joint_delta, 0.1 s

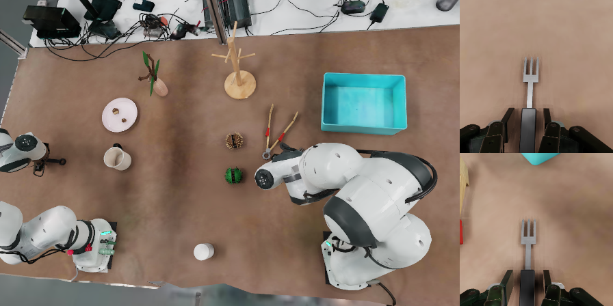R joints 29 11 10 -152 -74 148 147, 338 -324 16, 39 -31 -87, -62 -78 1, 41. L joints 33 17 8 -143 96 161 -138, 343 865 14, 4 51 -86, 100 -6 1, 39. Camera 31 -244 1247, 27 15 -95, 4 -99 -14

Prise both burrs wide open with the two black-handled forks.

R500500500500500500500499 L501498498491499510498499
